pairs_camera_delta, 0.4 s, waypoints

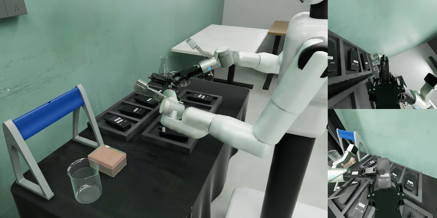R 47 -135 1176, -91 39 15, -8 -50 86, 69. L 8 -123 1162, -9 -49 86, 36 -83 -43, 27. Camera 650, 0 -87 -50

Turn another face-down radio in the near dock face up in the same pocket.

R: position x=-11 y=+8 z=+0 rotation rx=-0.4 ry=-0.9 rz=-0.5 grip=-29 | L: position x=+0 y=+0 z=+0 rotation rx=+0.0 ry=+0.0 rz=-0.1 grip=-13
